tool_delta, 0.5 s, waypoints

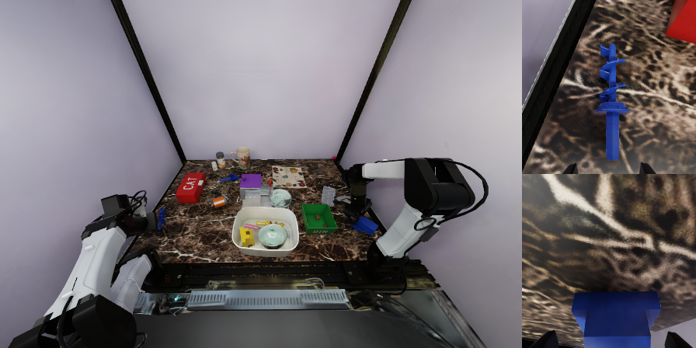R 449 602 385, 23 93 -28, 79 -1 61, 74. L -468 563 337, -21 81 55, 94 1 34, 42. Camera 643, 0 65 76, 100 0 0

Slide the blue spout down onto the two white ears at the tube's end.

R489503515500494498500 L500500500500500500499
